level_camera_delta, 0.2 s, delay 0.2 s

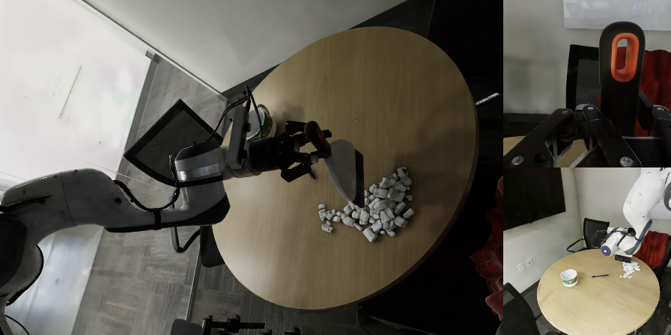R -259 496 354, 98 15 -15, -15 0 -99, 39. Camera 757, -59 64 48, 73 68 0

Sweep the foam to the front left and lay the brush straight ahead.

R567523522499468461461
